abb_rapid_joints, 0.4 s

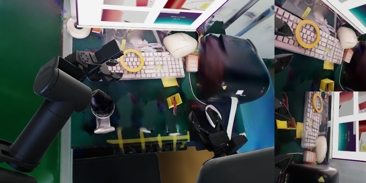R joints 59 -26 -3 -125 -18 -10 -3, 287 -263 109, 92 19 -35, 20 -98 0, 74. L joints -16 30 -27 -116 -8 53 -59, 448 69 120, 26 -64 -72, -93 -37 -1, 41. Camera 152 200 872, 26 -25 -93, -6 -97 24
T_ROB_R: MoveAbsJ [58.9,-26.4,-2.6,-124.6,-17.9,-10.0,-3.2], vmax, fine, tool0;
T_ROB_R: g_MoveTo 74.1;
T_ROB_L: MoveAbsJ [-16.2,30.0,-27.3,-115.5,-8.4,53.4,-58.8], vmax, fine, tool0;
T_ROB_L: g_MoveTo 41.5;

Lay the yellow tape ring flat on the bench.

T_ROB_R: MoveAbsJ [57.6,-24.9,-1.2,-117.8,-16.7,-16.8,-1.3], vmax, fine, tool0;
T_ROB_R: g_MoveTo 73.5;
T_ROB_L: MoveAbsJ [-24.0,25.6,-35.2,-106.9,-10.4,50.9,-60.6], vmax, fine, tool0;
T_ROB_L: g_MoveTo 41.0;
